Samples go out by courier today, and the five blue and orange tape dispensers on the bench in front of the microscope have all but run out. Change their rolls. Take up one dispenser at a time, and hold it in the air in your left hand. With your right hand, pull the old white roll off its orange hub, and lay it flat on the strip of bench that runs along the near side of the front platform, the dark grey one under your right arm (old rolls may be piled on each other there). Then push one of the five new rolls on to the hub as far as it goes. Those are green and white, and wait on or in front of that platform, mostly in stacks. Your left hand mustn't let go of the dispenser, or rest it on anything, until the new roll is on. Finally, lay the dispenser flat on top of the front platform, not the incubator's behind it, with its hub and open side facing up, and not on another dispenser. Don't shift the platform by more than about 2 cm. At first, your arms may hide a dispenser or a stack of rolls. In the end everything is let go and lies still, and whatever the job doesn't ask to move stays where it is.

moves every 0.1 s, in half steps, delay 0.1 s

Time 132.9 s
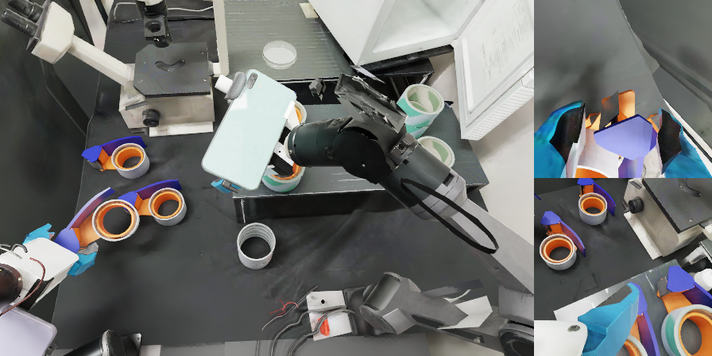C562 R488621319445573540533475591109 L419649291486585550414464537057

R440512432516458494500 L643482574513512456490
R451510447515466496500 L629484570507508458490
R457512456513472495500 L614482564506506463490
R470512472509480497500 L581478551507502473490
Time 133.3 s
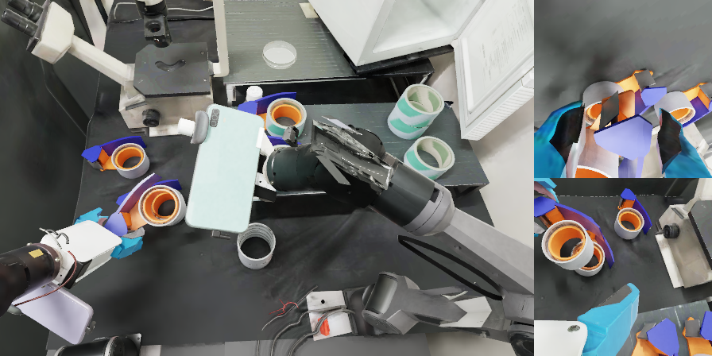C562 R480622309439572532512468594109 L440651299509586550412483544057

R479512481507486497500 L557474544508498481490
R488508492506492499500 L529472535508496488490
R492506497 L515472527508496491490
R496506499 L505472525509496497490
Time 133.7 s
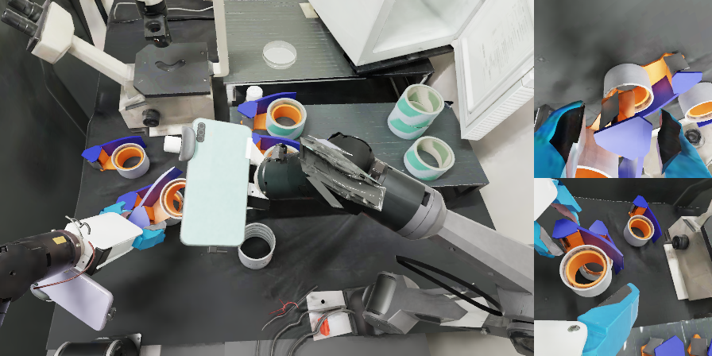C562 R478623306438572531507466594109 L447651302515586549411490545057

R497504501 L504474522509496497490
R497504501 L501474523509496497490
R497504501 L499474523509496497490
R497504501 L499478519508498498490
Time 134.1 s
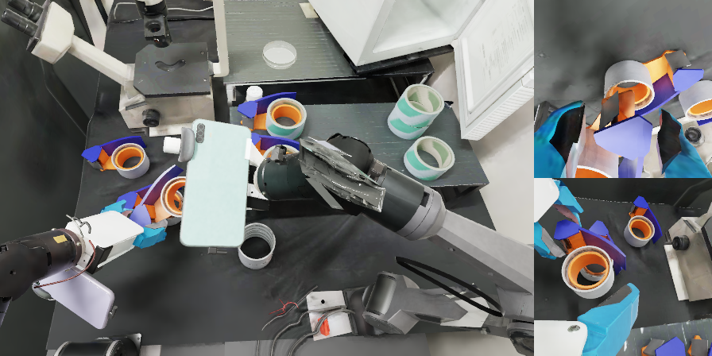C562 R477623306438572531507466594109 L447650303515585551411490544057

L502486511
L501494506
hold
hold
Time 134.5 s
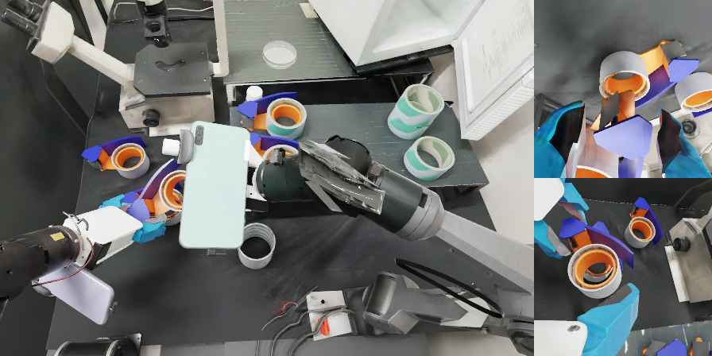C562 R477623306437572531507466594109 L447648304516583553411489544057

hold
hold
hold
R492508504
R484516509501500498500
